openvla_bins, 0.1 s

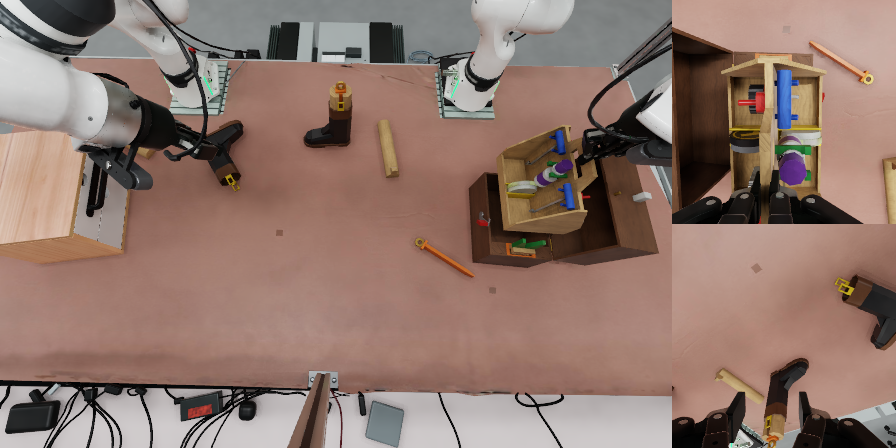R -260 -163 605, 32 -2 95, -79 -56 25, 49. L 531 -139 623, -1 29 96, -100 -7 1, 9. Camera 936, 0 -32 -95

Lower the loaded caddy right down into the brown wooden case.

128 128 128 128 128 128 144 130 128 129 128 128 128 0
